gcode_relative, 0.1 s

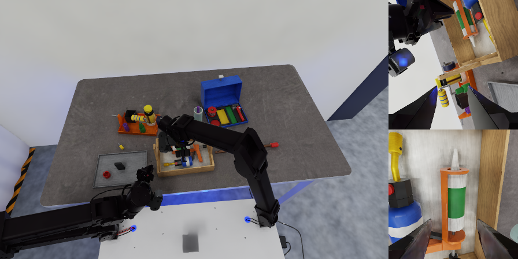R 317 7 80, 26 2 -96, 96 4 27, 51. L 186 135 144, 88 -29 -39, -30 31 -90, 33. Camera -127 -16 881, 55 -4 -83, -8 -100 -1

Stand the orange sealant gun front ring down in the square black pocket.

T1 G91 G1 X0.0 Y0.0 Z0.0 A0.0 B0.0 C0.0 S49.5
T2 G91 G1 X-1.3 Y-8.6 Z3.9 A0.9 B-3.8 C-0.4 S38.5
